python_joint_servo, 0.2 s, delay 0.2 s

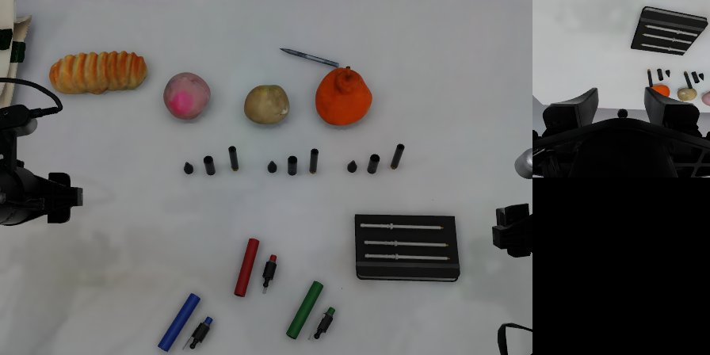R joints 2 71 -27 8 20 -11, 268 -276 188, 55 8 -83, -14 99 0, 59. L joints -6 81 -41 8 30 -11, 297 294 178, 40 0 -92, 0 100 0, 60. Camera -1 6 841, 44 2 -90, 0 -100 -3
right.servo_j([0.029, 1.240, -0.475, 0.146, 0.342, -0.197])
right.gripper.move(0.059)
left.servo_j([-0.104, 1.416, -0.715, 0.139, 0.524, -0.195])
left.gripper.move(0.060)

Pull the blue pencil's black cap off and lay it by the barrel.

right.gripper.move(0.060)
left.servo_j([-0.101, 1.409, -0.717, 0.135, 0.517, -0.190])
